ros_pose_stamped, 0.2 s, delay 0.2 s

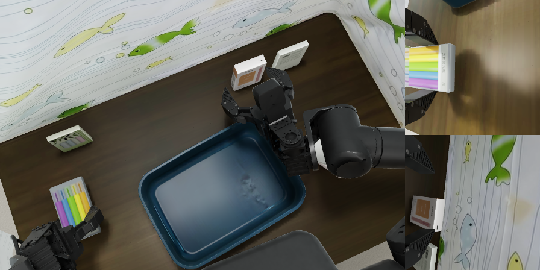R 456 -187 137, 83 1 -56, 8 -99 9, 98. L 314 283 61, 43 -14 -89, 2 99 -15, 80. Camera 161 37 1032, 23 -9 -97, -37 -93 0
right_pose: {position: {x: 0.4564, y: -0.1870, z: 0.1372}, orientation: {x: 0.880, y: 0.057, z: 0.470, w: 0.023}}
right_gripper: {position: 0.0983}
left_pose: {position: {x: 0.3139, y: 0.2827, z: 0.0607}, orientation: {x: -0.006, y: 0.973, z: -0.074, w: 0.219}}
left_gripper: {position: 0.0797}

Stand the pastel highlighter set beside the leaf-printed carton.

right_pose: {position: {x: 0.4434, y: -0.1754, z: 0.1335}, orientation: {x: 0.902, y: 0.112, z: 0.416, w: 0.026}}
right_gripper: {position: 0.0978}
left_pose: {position: {x: 0.3298, y: 0.2894, z: 0.0754}, orientation: {x: -0.155, y: 0.952, z: -0.111, w: 0.240}}
left_gripper: {position: 0.0725}
